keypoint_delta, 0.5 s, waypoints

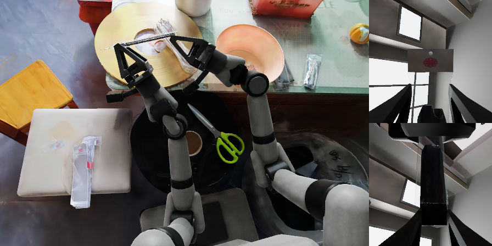R 27 469 409, -92 -27 29, 0 -73 -68, 29. L -106 492 392, -60 -53 59, -2 -73 -68, 42. Camera 719, 10 92 37, 99 -11 0

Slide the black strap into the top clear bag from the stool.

R496503500500488491500508509 L500499500501509509500492493
